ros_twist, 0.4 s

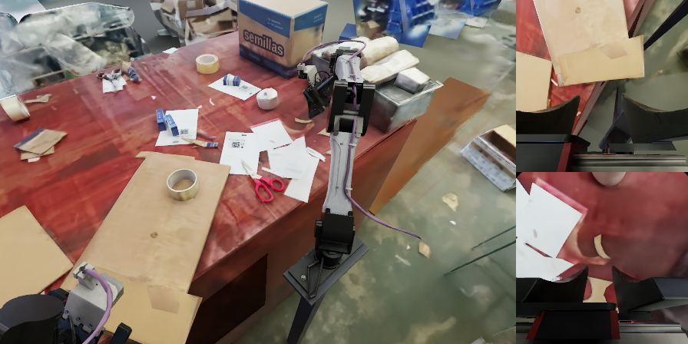R 403 -697 66, 57 17 -80, 29 -96 0, 49. L 132 158 145, 43 -46 -77, -87 -44 -22, 87. Camera -132 6 697, 51 -42 -75, -63 -77 0

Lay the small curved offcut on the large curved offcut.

right_twist: {linear: {x: 0.028, y: 0.011, z: -0.007}, angular: {x: 0.04, y: -0.08, z: 0.06}}
right_gripper: {position: 0.050}
left_twist: {linear: {x: 0.000, y: 0.000, z: 0.000}, angular: {x: 0.00, y: 0.00, z: 0.00}}
left_gripper: {position: 0.087}
